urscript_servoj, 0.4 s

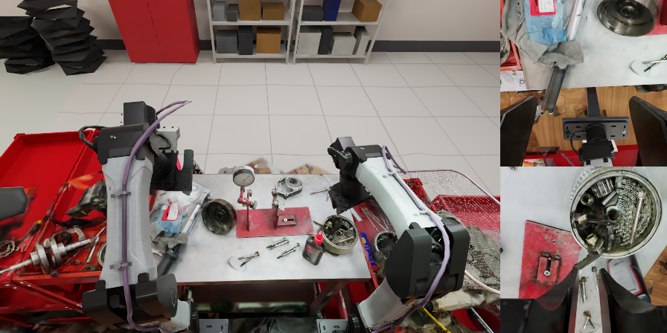R joints 7 95 86 -75 18 78, 311 -210 168, 12 -29 -95, -95 -31 -3, 19. L joints 10 86 109 -88 6 10, 277 268 310, 44 -2 -90, -2 -100 1, 87. Camera -93 64 829, 65 0 -76, 0 -100 0
servoj([0.1222, 1.6640, 1.4994, -1.3161, 0.3094, 1.3673]) # right
rq_move(200) # right
servoj([0.1766, 1.5067, 1.9065, -1.5274, 0.0978, 0.1685]) # left
rq_move(0) # left

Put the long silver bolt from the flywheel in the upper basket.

servoj([0.0581, 1.4681, 1.2016, -1.1910, 0.3089, 1.2763]) # right
